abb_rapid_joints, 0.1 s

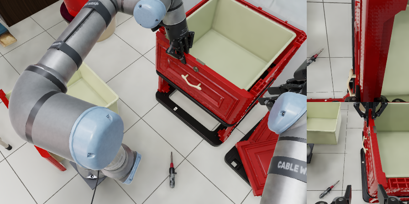R joints -69 -77 -92 -83 125 -64, 416 -92 578, 4 63 -78, 100 -1 4, 42. L joints -67 -82 -98 -95 69 -69, 464 219 430, 6 -36 -93, 100 5 5, 15. Camera -36 -115 1119, 36 36 -86, 71 -71 0
T_ROB_R: MoveAbsJ [-69.3,-77.0,-91.9,-83.1,124.7,-64.3], vmax, fine, tool0;
T_ROB_R: g_MoveTo 42.0;
T_ROB_L: MoveAbsJ [-67.0,-81.6,-98.0,-95.5,69.2,-68.5], vmax, fine, tool0;
T_ROB_L: g_MoveTo 15.3;

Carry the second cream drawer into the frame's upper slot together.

T_ROB_R: g_MoveTo 42.4;
T_ROB_L: MoveAbsJ [-67.4,-82.5,-97.4,-95.2,69.1,-68.9], vmax, fine, tool0;
T_ROB_L: g_MoveTo 0.0;
